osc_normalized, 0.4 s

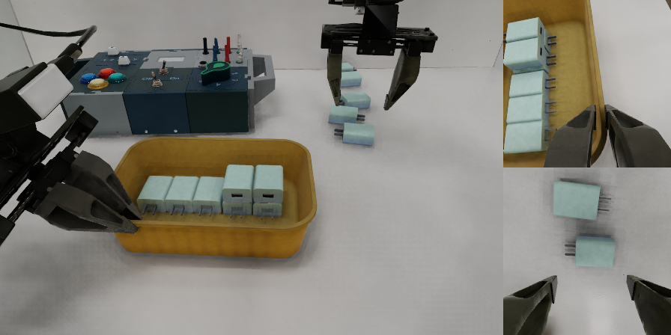R 385 -169 77, -1 0 -100, -15 -99 0, 67. L 143 124 59, -2 -72 -69, -98 16 -13, 6. Camera -101 -9 310, 80 2 -60, 1 -100 -2

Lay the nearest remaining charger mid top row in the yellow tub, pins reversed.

[0.011, -0.012, -0.074, -0.003, 0.006, -0.063, -1.00, 0.000, 0.000, 0.000, 0.000, 0.000, 0.000, 1.00]
